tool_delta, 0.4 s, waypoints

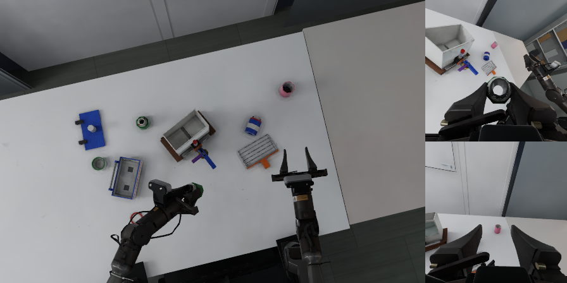R 251 1222 145, -8 15 99, 98 -14 10, 60. L -65 1216 32, 66 52 55, 72 -64 -27, 45. Camera 1499, 0 99 15, 100 0 0

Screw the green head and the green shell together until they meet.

R500500500500500500501 L524539499477492488455
